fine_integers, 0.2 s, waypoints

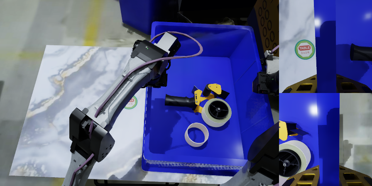R 379 -418 188, 28 1 -96, -7 -100 -3, 14. L 404 -32 188, 30 0 -96, -7 -100 -2, 14. Camera -1 9 871, 47 -1 -88, 0 -100 1
37850,-41767,18848,-30884,1139,-4427,1418,40434,-3189,18843,-30908,1073,-4666,1413

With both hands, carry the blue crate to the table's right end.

38248,-41486,18082,-30959,907,-4513,0,40075,-2967,18475,-31048,874,-4449,0
